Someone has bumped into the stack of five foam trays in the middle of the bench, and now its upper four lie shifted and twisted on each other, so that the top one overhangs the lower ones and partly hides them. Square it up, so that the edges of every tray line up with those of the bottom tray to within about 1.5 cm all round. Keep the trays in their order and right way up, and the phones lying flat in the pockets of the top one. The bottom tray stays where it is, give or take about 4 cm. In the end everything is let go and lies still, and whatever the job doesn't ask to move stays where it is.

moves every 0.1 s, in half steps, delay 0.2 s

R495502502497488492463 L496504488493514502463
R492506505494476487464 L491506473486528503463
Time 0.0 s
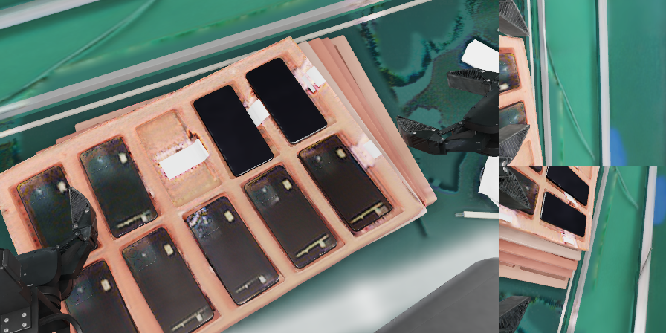C568 R565657349446558561576501566108e614644236 L428656312472527592596500529108e476648174

R484508513495472485460 L473508449484530507460
R481514516495474485460 L469512437485530505460e428454442
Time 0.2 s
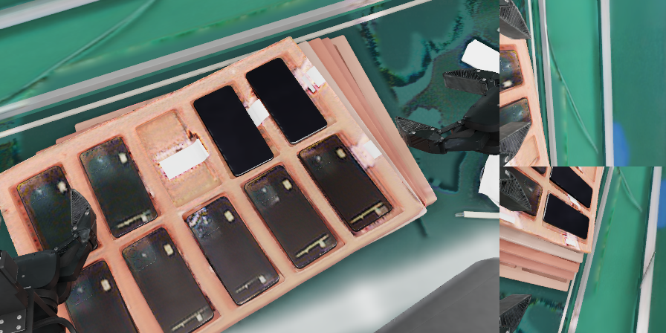C568 R564658349445561557572500570098e617643239 L429657310480530593598501521095e472647173

R482510512495482490461 L474516449488520504463e451462455
R482514512495484490460 L471522448488516504460
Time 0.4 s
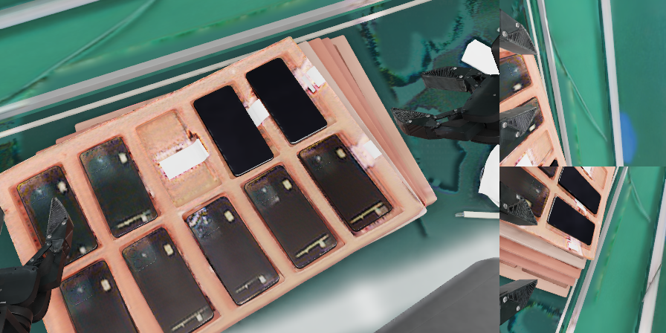C568 R563659350443565550565498576069e623641246 L427657305490534594600503509067e465644169

R478520513495480490460 L478526440489522502460
R480518514495480490461 L470526439488520504463
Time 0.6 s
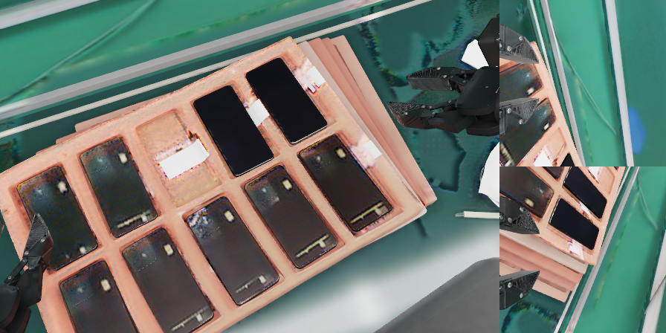C568 R561660351443568546560497580046e626639251 L425658301497538593600505502043e460640164

R482522512494478487474 L473532442486522503476
R482526512494476487488 L476536446486526503490
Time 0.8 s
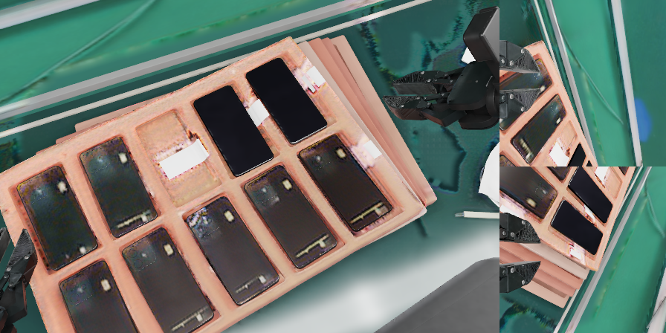C568 R559662353442571541554496584019e628637257 L423660295504541591600506493017e457636160

R487522510495482490500 L476532456488518504500
R491524507495484490500 L481532465488518504500
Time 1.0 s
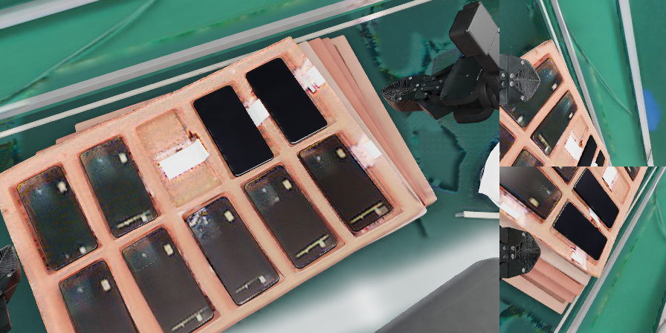C568 R557665354442574535547496588000e631634262 L421663290512545589598506484000e453632158

R490524505495482490500 L489530472489522502500
R492524505495482490500 L486530475490518503500
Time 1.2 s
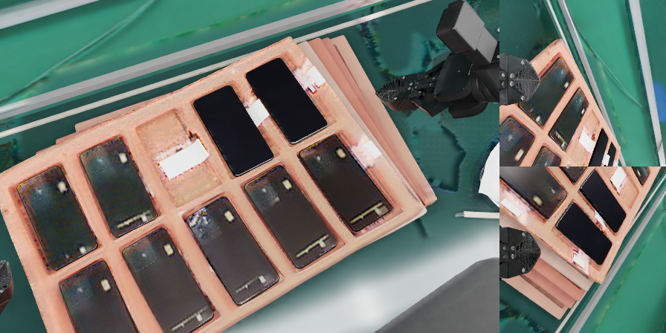C568 R556667355443577530542496591000e632631267 L419666286517549586597506477000e450629156

R494516504498488495500 L491520486493510502500
R497514503498490495500 L497518492493512502500
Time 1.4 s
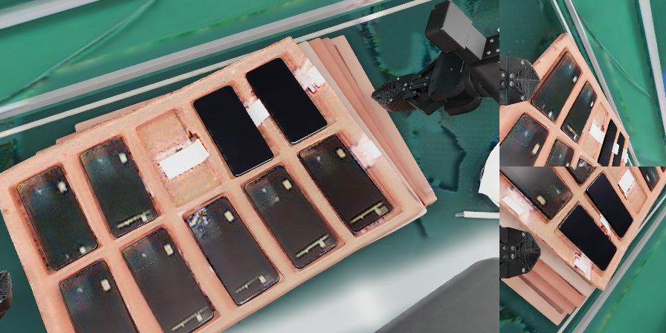C568 R555669355444579525536496593000e634629270 L418669283523552582595506469000e446627156

R498516499497488492500 L498518495493516502500
R500514500497488492500 L496518494493514502500
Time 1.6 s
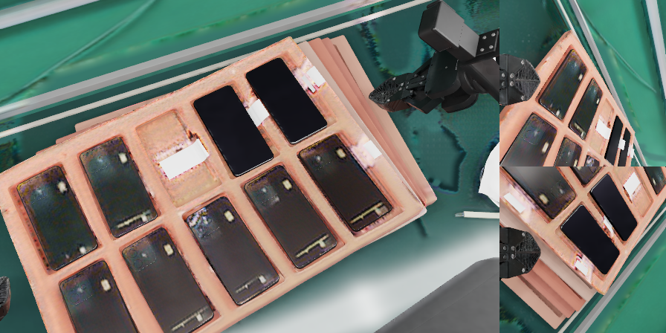C568 R555671355445580522532496595000e634627273 L418671282526554580594506465000e444626157

R499512502498488493500 L498516495493512502500
R497510501498490495500 L499512497493512502500
